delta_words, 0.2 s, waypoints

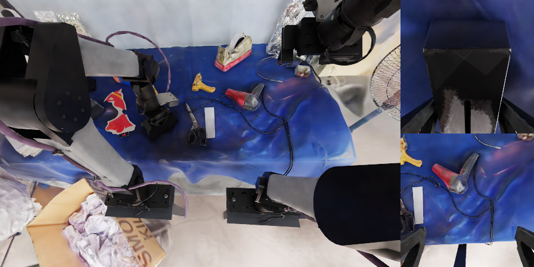R 225 241 325, 3 88 47, 100 0 -5, 90. L -187 501 345, -1 100 -1, 64 0 -77, 58. Camera 552, -3 87 49, 100 4 0

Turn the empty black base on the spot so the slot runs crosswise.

L right 2 up 1 near 1 cw 27 tipright 1 close 5
